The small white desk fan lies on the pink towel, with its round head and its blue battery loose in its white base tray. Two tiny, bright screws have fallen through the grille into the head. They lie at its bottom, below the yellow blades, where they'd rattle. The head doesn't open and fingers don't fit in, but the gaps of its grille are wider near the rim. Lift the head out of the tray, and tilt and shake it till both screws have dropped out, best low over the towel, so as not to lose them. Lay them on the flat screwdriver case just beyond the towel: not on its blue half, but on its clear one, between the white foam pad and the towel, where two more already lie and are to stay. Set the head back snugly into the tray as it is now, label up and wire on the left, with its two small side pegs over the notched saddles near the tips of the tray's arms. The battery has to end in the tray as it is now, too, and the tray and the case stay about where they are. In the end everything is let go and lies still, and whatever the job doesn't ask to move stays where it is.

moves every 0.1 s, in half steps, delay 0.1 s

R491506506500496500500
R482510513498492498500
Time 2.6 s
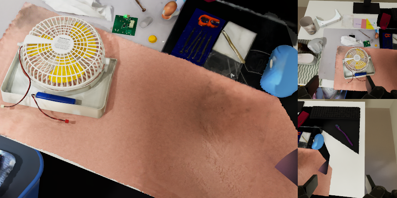C561 R612622306513587547595502470088e550575167 L442618363516587547595500468088e410576214

R458524527498484498500
R438534543497474496500
R438532543497476496500
R433534548498474498500
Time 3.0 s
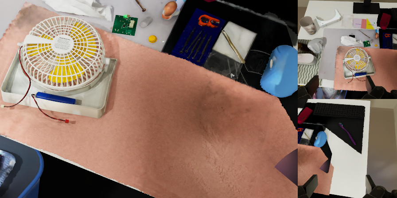C561 R606625310510588546598500478088e554573168 L442618363516587547595500468088e410576214

R429536550498472498500
R424538553498468498500
R438530543498476498500
R436532545498476498500
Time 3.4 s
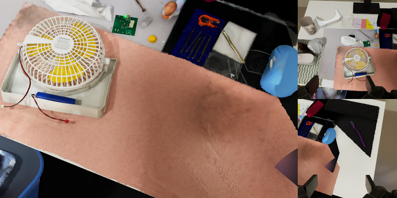C561 R597630315506589545599498490088e559569170 L442618363516587547595500468088e410576214

R433532548498474498500
R425536551498470498500
R438530541498476500500
R436532543498474500500
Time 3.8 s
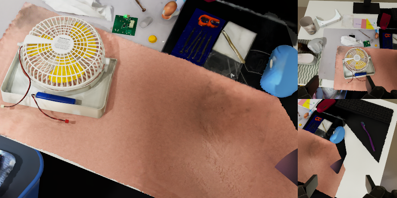C561 R589635321502590544600497502088e565564175 L442618363516587547595500468088e410576214

R433532548498472500500
R424532553496470499500
R438524545496476501500
R437524549496476499500
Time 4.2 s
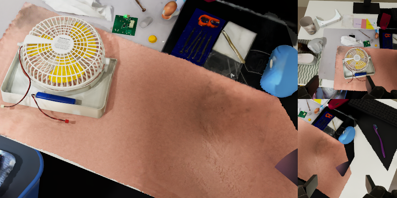C561 R578642327497591542599495516088e570558183 L442618363516587547595500468088e410576214

R434526553496474499500
R425530559496470499500
R437524549498476500500
R435526551496476501500
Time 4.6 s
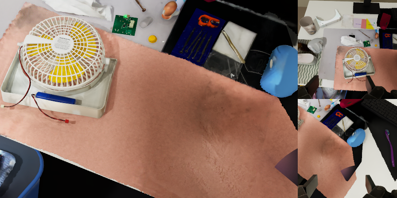C561 R569646333494592539596494529088e573553193 L442618363516587547595500468088e410576214

R434528553496474501500
R424530557496470501500
R437522549498476500500
R435526551498476500500
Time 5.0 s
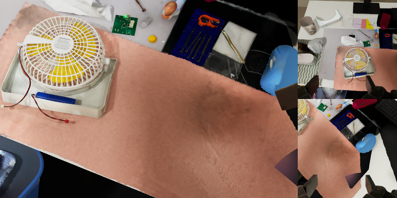C561 R560651339490593536591494541088e575549205 L442618363516587547595500468088e410576214

R434528553496474499500
R426532557496470499500
R439524549496476501500
R437528551496476501500
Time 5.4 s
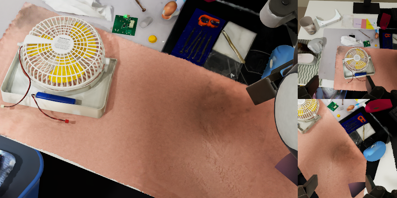C561 R551656344487594532585494553088e574546216 L442618363516587547595500468088e410576214

R434530553496474501500
R427532559498472500500
R439526550498478500500
R438528553498478500500
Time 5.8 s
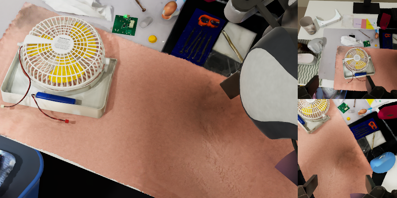C561 R544660349485595529578494562088e573546227 L442618363516587547595500468088e410576214

R434530553496474501500
R426534557496472501500
R439526549498478500500
R435530549496476501500
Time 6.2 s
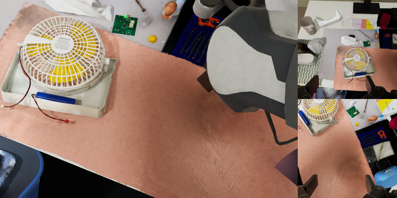C561 R534666357483595525569494572088e569547240 L442618363516587547595500468088e410576214

R431532550496474501500
R422534553494470501500
R434526543494478501500
R432528544494476499500
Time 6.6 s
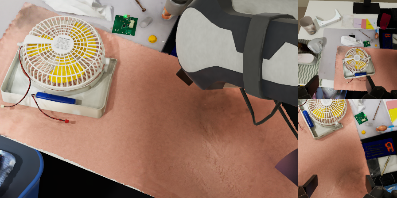C561 R527671362481596522560494580088e565550249 L442618363516587547595500468088e410576214

R429530546494474499500
R421532549494470499500
R436526541494476501500
R436528543494476499500
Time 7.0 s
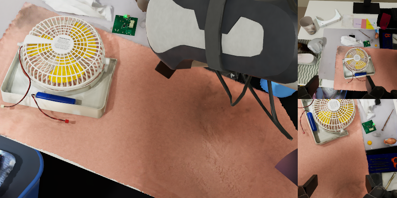C561 R516676369480597517548495587088e561554260 L442618363516587547595500468088e410576214

R432532546494474499500
R425534551492470499500
R438526543494476499500
R438532545493476497500
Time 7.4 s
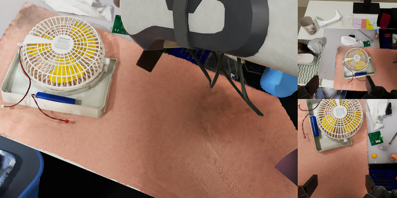C561 R507681374478597511538497593088e557560269 L442618363516587547595500468088e410576214

R442534542495476497500
R446534539495476495500
R453528536497478496500
R462528530497482496500
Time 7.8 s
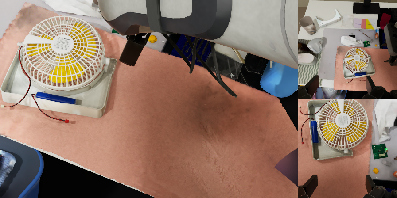C561 R499687379478597507528499596088e553567277 L442618363516587547595500468088e410576214

R472524525497486496500
R477520518497488496500
R480516515497490496500
R484512511497490496500
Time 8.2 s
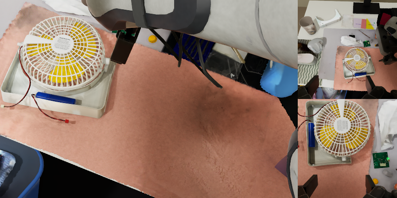C561 R495691382478597506524500597088e551571281 L442618363516587547595500468088e410576214

R486510510499492496500
R489510508499492496500
R491512506500494498500
R492512503500494498500
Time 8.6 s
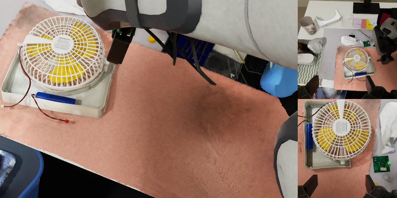C561 R494693383479598505522500598088e550574283 L442618363516587547595500468088e410576214

R494508503
R494502503
R495498505
R497496505
